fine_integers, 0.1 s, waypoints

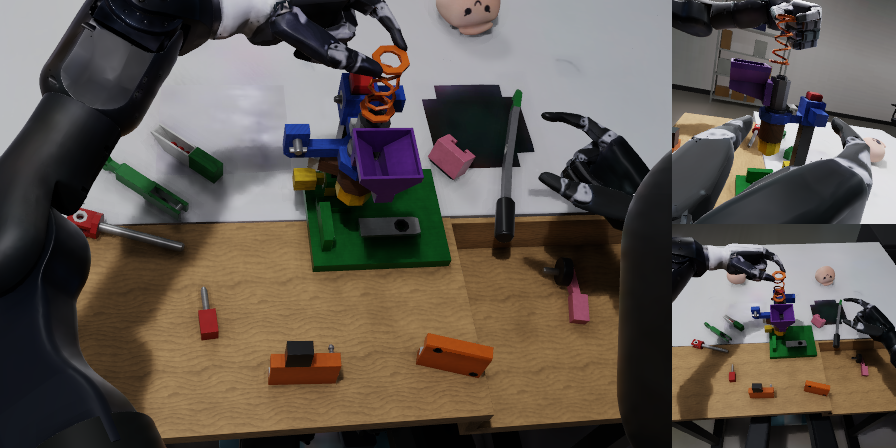R 485 -159 230, 16 98 15, 96 -19 22, 63, tips -3 85 171, -6 164 185, -16 93 120, -33 96 122, -55 97 120. L 505 38 344, -62 -73 -28, 75 -66 4, 30, tips 0 109 159, 0 163 168, 8 104 106, 27 105 107, 46 109 110. Camera 3 195 849, 53 -16 -83, -9 -99 13
48491,-15916,23001,-11147,-11857,-15751,6336,-319,8492,17104,-565,16448,18526,-1550,9309,11996,-3332,9556,12216,-5476,9665,11958,50501,3794,34354,19822,8713,-14591,3017,-41,10894,15867,-37,16258,16777,837,10370,10617,2707,10480,10686,4570,10907,10954

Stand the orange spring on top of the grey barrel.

48454,-15900,23060,-11080,-11860,-15713,6905,-308,8535,17097,-558,16280,18555,-1550,9309,11995,-3332,9556,12216,-5475,9666,11957,50784,3396,33998,19741,8704,-14608,0,-43,10887,15869,-36,16251,16777,837,10370,10616,2707,10480,10686,4570,10907,10954
